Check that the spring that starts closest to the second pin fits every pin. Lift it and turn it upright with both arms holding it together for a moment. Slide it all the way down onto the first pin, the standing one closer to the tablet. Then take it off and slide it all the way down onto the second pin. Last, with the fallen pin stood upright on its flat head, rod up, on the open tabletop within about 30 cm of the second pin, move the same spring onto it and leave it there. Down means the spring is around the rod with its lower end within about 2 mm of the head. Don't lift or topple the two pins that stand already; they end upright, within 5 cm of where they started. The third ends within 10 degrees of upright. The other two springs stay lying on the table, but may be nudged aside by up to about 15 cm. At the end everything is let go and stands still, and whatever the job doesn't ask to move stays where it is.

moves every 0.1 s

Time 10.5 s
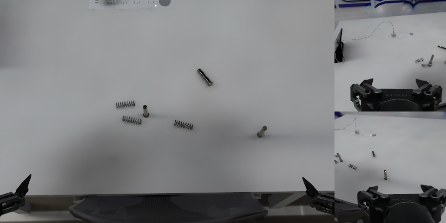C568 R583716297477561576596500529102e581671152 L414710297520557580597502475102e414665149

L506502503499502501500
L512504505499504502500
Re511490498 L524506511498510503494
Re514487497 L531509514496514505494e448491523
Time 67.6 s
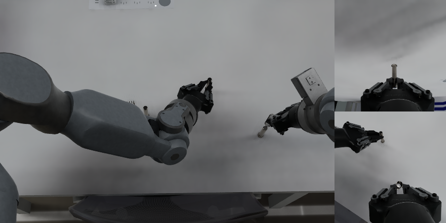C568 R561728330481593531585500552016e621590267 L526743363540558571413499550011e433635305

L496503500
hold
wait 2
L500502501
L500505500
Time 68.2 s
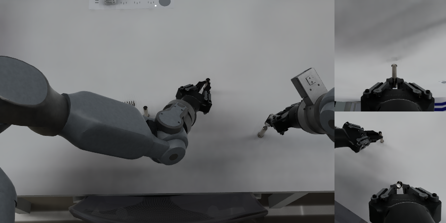C568 R561728330481593531585500552016e621590267 L525744363540558571413500549011e431637304

L500507500e493515496
L501506499e490517495
L498506500
L499504500
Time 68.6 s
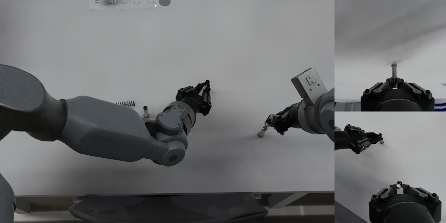C568 R561728330481593531585500552016e621590267 L525746363540558571413500549011e429641303

L500503500
L501504500e494511496
L501504500e493513495
L499505499
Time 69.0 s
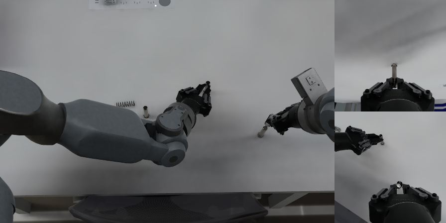C568 R561728330481593531585500552016e621590267 L526747363540558571413500549011e428644302

L499503500
L500503500
L500500500
L500500500
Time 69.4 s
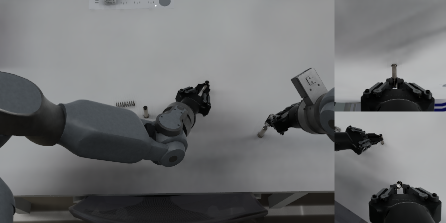C568 R561728330481593531585500552016e621590267 L525748363540558571413500549011e428645302

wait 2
L500500500500500500527
L500500500500500500527
L500500500500500500522
L500500500500500500507
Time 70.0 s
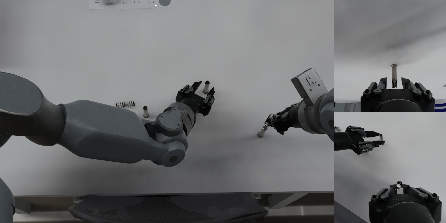C568 R561728330481593531585500552016e621590267 L525748363540558571413500549036e427645302

hold
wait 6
R497500504500499501500 L499499498
R493499507500497501500 L498497495
R484497516501493500500 L495493492
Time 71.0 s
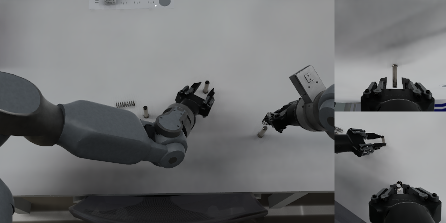C568 R558728331479593530584501555016e620590269 L525747362540558571413500549037e426645302

R476496522501490499500 L493489489e484499496
R482497518501493499500 L495492491e486502496
R483497519500493500500 L496492491501502498500
R478497521499491500500 L495488490502505498500
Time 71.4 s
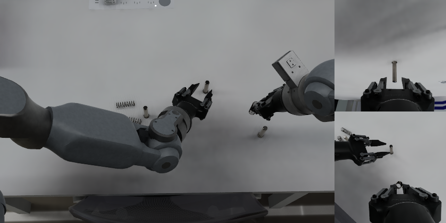C568 R550726338476593527576501565016e613589277 L523743359542557571414500551037e421644300

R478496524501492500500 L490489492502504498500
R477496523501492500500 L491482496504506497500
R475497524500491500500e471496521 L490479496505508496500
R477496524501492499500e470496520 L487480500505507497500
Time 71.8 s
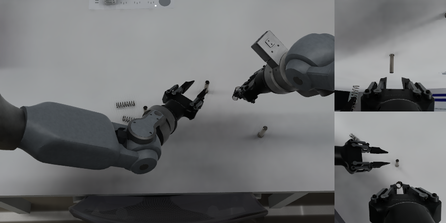C568 R540724347472593524568501573016e603589285 L519735358551550570419501558037e412639298

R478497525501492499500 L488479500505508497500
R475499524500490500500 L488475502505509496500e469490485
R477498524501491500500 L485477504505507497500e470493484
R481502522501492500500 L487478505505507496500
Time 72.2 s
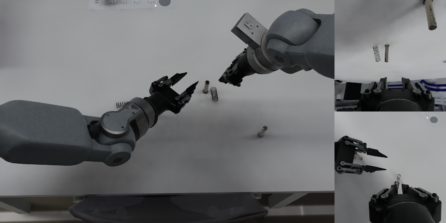C568 R531724356469593521558501582011e594589291 L514726359562543566426501568037e401635293

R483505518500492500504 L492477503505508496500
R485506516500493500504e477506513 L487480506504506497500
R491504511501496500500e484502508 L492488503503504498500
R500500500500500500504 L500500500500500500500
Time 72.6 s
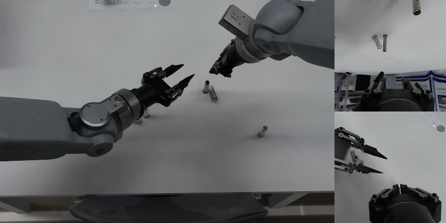C568 R526725361467593519551501586004e587591296 L511720360568537564431500573037e395632290

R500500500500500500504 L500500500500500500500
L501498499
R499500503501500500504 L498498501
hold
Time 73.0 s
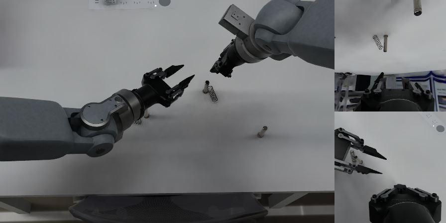C568 R526725361468593519551500586000e587591296 L511720360568537563432501573037e395632290

hold
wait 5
R501502500498499498514 L498498498
R501504500497498497507 L495496496499500501500
R502507501494497494513 L490491492498500503500
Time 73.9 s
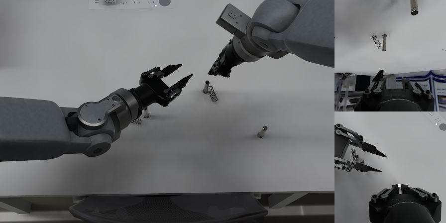C568 R525726360469594515549502587008e584592297 L509718359568538563432500573037e393630289

R504511501491496492507 L487486490497500504500
R504513503490495490519 L488485489497500503500e482487486
R506515504490495489514 L490487489498500502500e484491486
R505516505490495489518 L495492492
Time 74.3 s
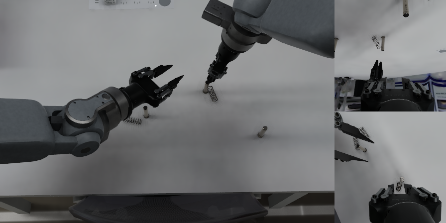C568 R526731359481598497543511589027e572597302 L504713356565543562431499573037e387625285

R505516505491496490511 L500495496
R504511506495498494507 L500500497
R504508504496498495500
R505508502495498495500
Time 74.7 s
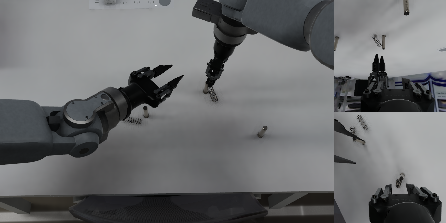C568 R527736359490599487541516590035e562604306 L504712356566542562431499573037e387624284

R502509502496498495500
R503508503497498495500
R502505502498499496500
R502504502498499497500e496511502
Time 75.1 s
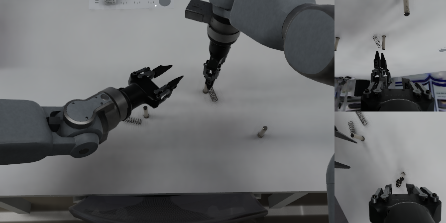C568 R528739359496598482539518590035e556609307 L504713355566543562431499573037e387624284

R503504501498499498500e498512502
R499505501498500498500
R500504501
R500502502
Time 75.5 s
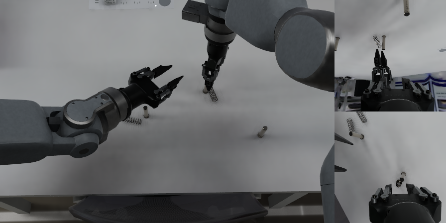C568 R528740359497598479539520590035e554613308 L504713355566543562431499573037e387624284

R503500502
R502499502
hold
R502500501
hold
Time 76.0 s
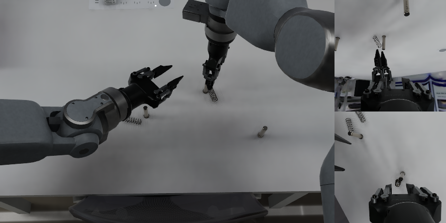C568 R528740359498598480539520590035e554613308 L504713355566543562431499573037e387624284

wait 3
R501503499
R501507497
R501512496500500500496
R501513495
R500511496
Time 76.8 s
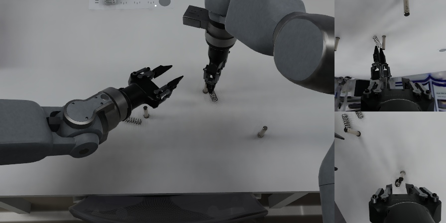C568 R529745358499598480540519590032e554615308 L504713355566543562431499573037e387624284

R500508497
R499508498
R499507498
R498506498
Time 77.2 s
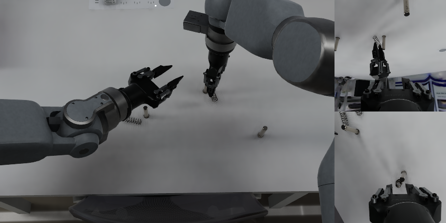C568 R529748357499598479540519590032e555617308 L504713355566543562431499573037e387624284

R498504500e505506500
R498504500e505507500
R498505499
R499504500
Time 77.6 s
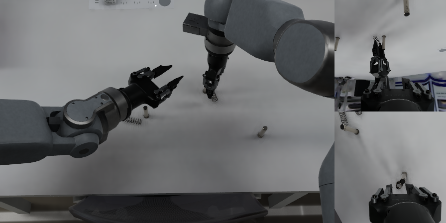C568 R529749357498598479539520590032e556619308 L504713355566543562431499573037e387624284

R500502500500500501494
R500500501500500501494
R499500501500500500488
R499500500500500500488
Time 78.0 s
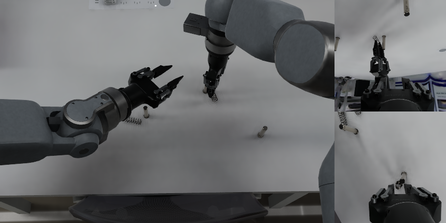C568 R529750357498598479539520590022e556619308 L504713355566543562431499573037e387624284

R499500500500500500488
R500500500500500500489
R500500500500500500491
R500500500500500500495
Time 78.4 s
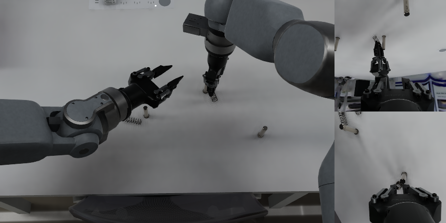C568 R529750357498598479539520590015e556619308 L504713355566543562431499573037e387624284

R500500500500500500495
R500500500500500500495
R500500500500500500504
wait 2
R500498499
R501495499
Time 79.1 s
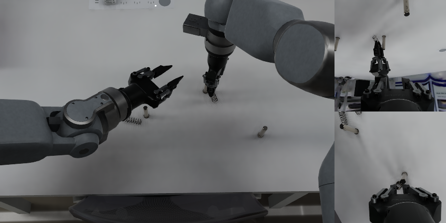C568 R529750356498598479539520590015e557618308 L504713355566543562431499573037e387624284

R503489499503500503500
R504484501506501506500
R504479500509502510500
R502478500511501513500
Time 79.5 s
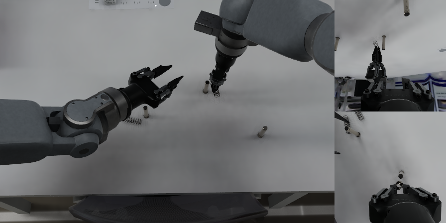C568 R531744358488599491539513591015e568609306 L504713355566543562431499573037e387624284

R502478498512501514500
R501478498512502514500
R500479497512502514500
R501479499512502514500
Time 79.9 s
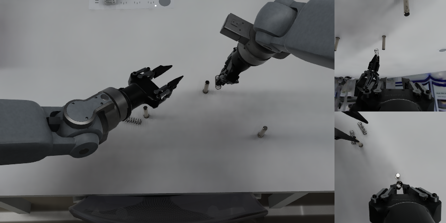C568 R531736359469595510540503592016e587601299 L504713355566543562431499573037e387624284

R501485497508501510500
R501489497505501507500
R498494499503500504500
R500497500
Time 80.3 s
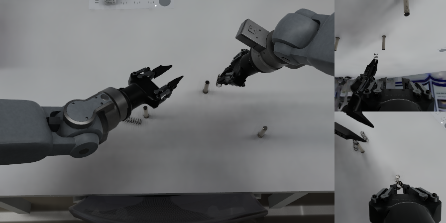C568 R532733359462591517541500591016e596600294 L504713355566543562431499573037e387624284

hold
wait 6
R494499502
R489498505
R491499504
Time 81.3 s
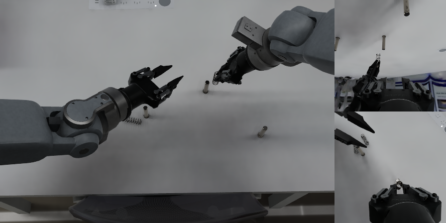C568 R530731360461591517540500592016e595599295 L504713355566543562431499573037e387624284

R493501503
R493502503
R491501504
R493501503
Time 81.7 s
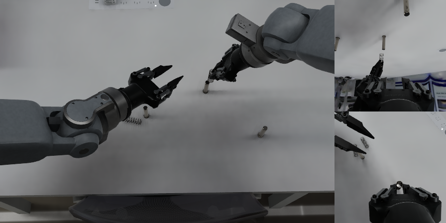C568 R526731361461591517540500592016e593600296 L504713355566543562431499573037e387624284

R495502502
R495502502
R497504502
R498506501
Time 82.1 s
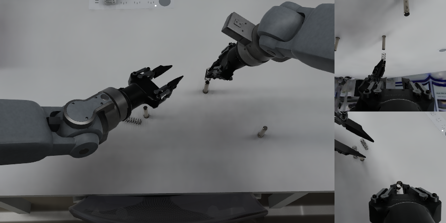C568 R525731362461591517540500592016e592601297 L504713355566543562431499573037e387624284

R499507500
R499504500
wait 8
R501502499
R502505498
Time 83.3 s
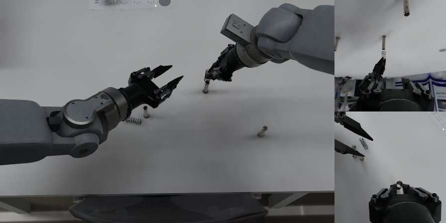C568 R524733362461591517540500592016e591602298 L504713355566543562431499573037e387624284

R502504498
R503504499
R502504499
R502505499
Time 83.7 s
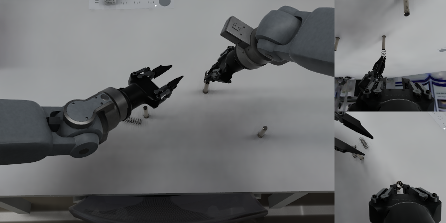C568 R524734362461591517540500592016e591602298 L504713355566543562431499573037e387624284

R502504500
R502504500
R502504500
R502504500
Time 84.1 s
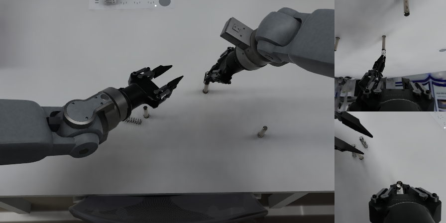C568 R524735362461590517540500591016e591603298 L504713355566543562431499573037e387624284

R502505500
R500500500
R500500500
R501500500
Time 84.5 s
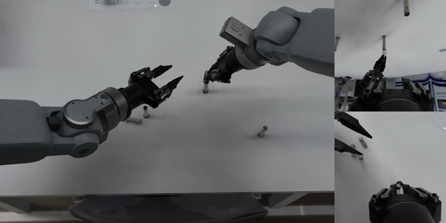C568 R524735363461591517540500592016e591603298 L504713355566543562431499573037e387624284

R501499500
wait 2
R501498500
R501497500
R501495499
R502494499
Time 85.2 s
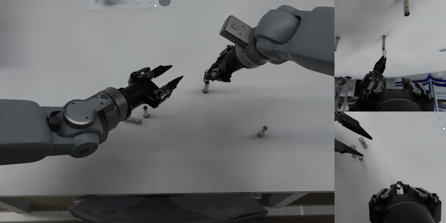C568 R524734363461591517540500592016e591602298 L504713355566543562431499573037e387624284

R503495499
R503496499
R502498499
R502499500
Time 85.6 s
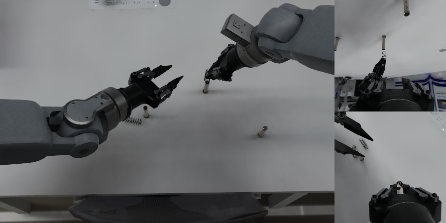C568 R525733362461591517540500592016e591602297 L504713355566543562431499573037e387624284

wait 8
R501503499
R501505499
R501505498
R500505499
R499505499
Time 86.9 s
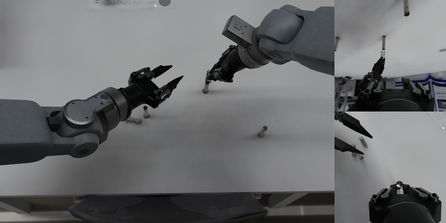C568 R525734362462591517540500591016e591602298 L504713355566543562431499573037e387624284

R499505499
R499505499
R499505500
R499505500
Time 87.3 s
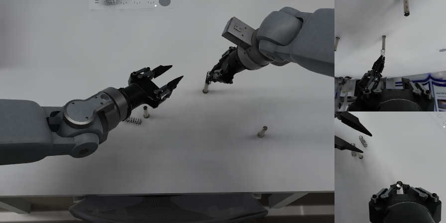C568 R525735362462591517541500591016e591603298 L504713355566543562431499573037e387624284

R499505500
R499505500
R499506499
R499506499
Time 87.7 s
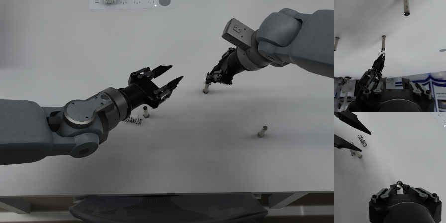C568 R525736362462591517541500591016e591604298 L504713355566543562431499573037e387624284

R499505499
R499503500
R499502500
R498501500
R498501499
R499502499
R499501500
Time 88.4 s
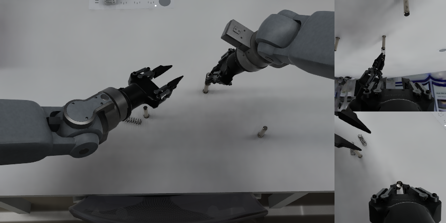C568 R525737362461591517540500591016e591604298 L504713355566543562431499573037e387624284

hold
hold
R500504500
R500508500
R500515499
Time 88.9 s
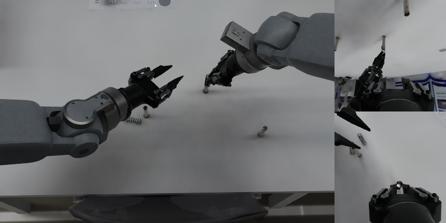C568 R525739362461591517540500592016e590606299 L504713355566543562431499573037e387624284

R500517500500500501500
R500513499
R501510500
R501509501
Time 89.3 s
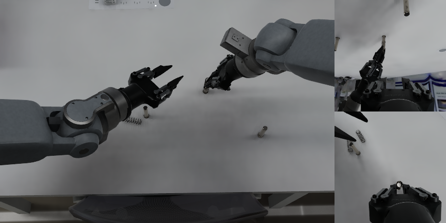C568 R525744362460590517540500592016e590610300 L504713355566543562431499573037e387624284

R501510501
R501508501
R500506500500500501500
R500505500
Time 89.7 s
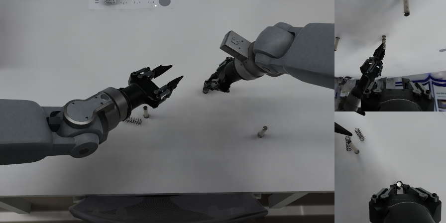C568 R525747362460590517540501592016e589612301 L504713355566543562431499573037e387624284

R501506500
R501506500
R500505500
R500503500
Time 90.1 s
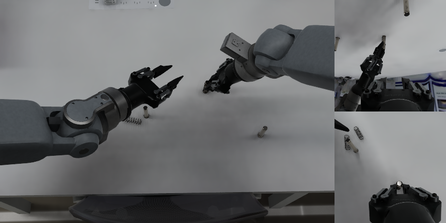C568 R525749362460590517540501592016e589613301 L504713355566543562431499573037e387624284

hold
hold
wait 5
R501501499500500500522
R501501499500500500522
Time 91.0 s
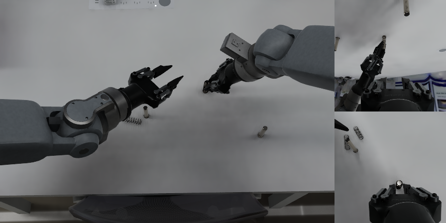C568 R525749362460590517540501592026e589613301 L504713355566543562431499573037e387624284

R500501499500500500517
R500500500500500500505
hold
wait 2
R500496500
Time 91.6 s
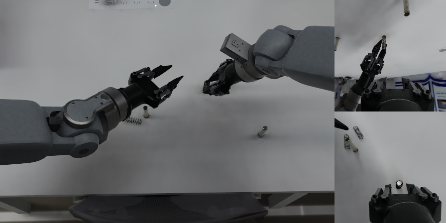C568 R525749362460590517540501592037e589613301 L504713355566543562431499573037e387624284

R501492500
R502483500
R503476501
R502468501
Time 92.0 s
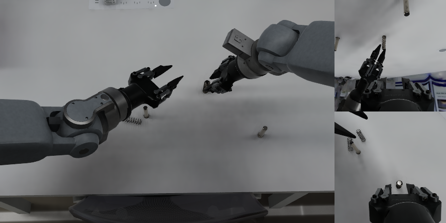C568 R526743361460590517540501592037e591609299 L504713355566543562431499573037e387624284

R503463500
R504459499
R506457498e518476484
R505465499e516482485
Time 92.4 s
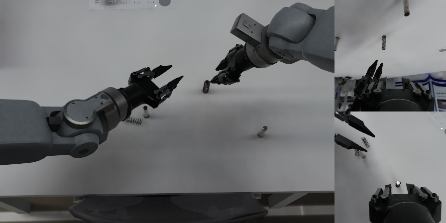C568 R528728361460590517540501592037e596600294 L504713355566543562431499573037e387624284

R503472500
R501485499
R500493501
hold
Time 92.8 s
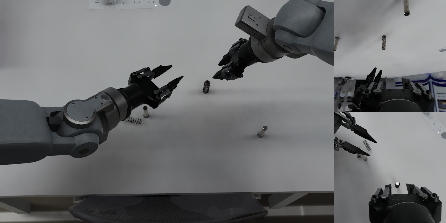C568 R529723360460590517540501592037e598597292 L504713355566543562431499573037e387624284

hold
hold
hold
hold
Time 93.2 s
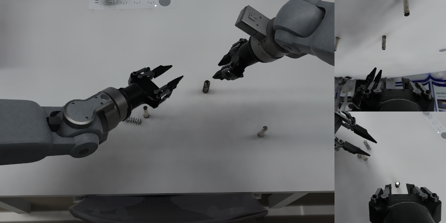C568 R529723360460590517540501592037e598596292 L504713355566543562431499573037e387624284

hold
hold
hold
hold
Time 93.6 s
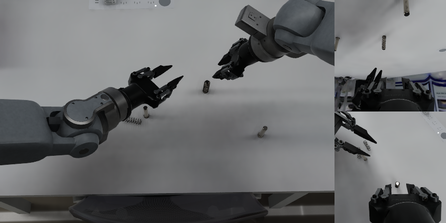C568 R529723360460590517540501592037e598596292 L504713355566543562431499573037e387624284

hold
hold
hold
hold
